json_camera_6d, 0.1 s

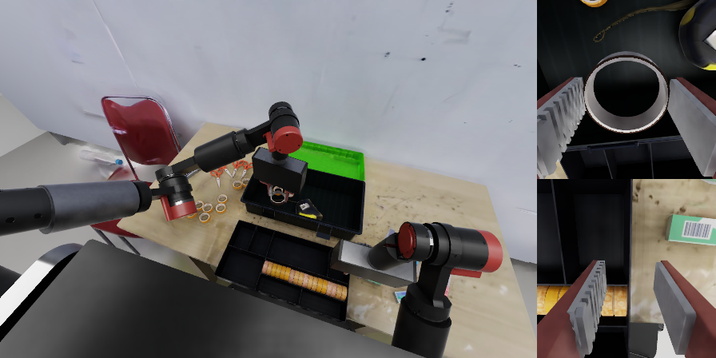R 215 235 547, 6 51 86, 95 23 -20, 29. L 31 48 677, 2 62 79, 90 33 -28, 47. Base. Head 18 52. Camera 660, -1 -62 -78
{"right": {"position": [0.215, 0.235, 0.547], "rotation": [0.300, -0.828, 0.473, 0.952, 0.228, -0.205], "gripper": 0.029}, "left": {"position": [0.031, 0.048, 0.677], "rotation": [0.438, -0.711, 0.550, 0.899, 0.335, -0.283], "gripper": 0.047}, "base": [0.000, 0.000, 0.000], "head": [0.314, 0.908]}

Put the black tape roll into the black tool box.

{"right": {"position": [0.215, 0.235, 0.547], "rotation": [0.300, -0.829, 0.473, 0.952, 0.228, -0.204], "gripper": 0.028}, "left": {"position": [0.032, 0.057, 0.685], "rotation": [0.436, -0.710, 0.553, 0.900, 0.331, -0.284], "gripper": 0.003}, "base": [0.000, 0.000, 0.000], "head": [0.314, 0.906]}
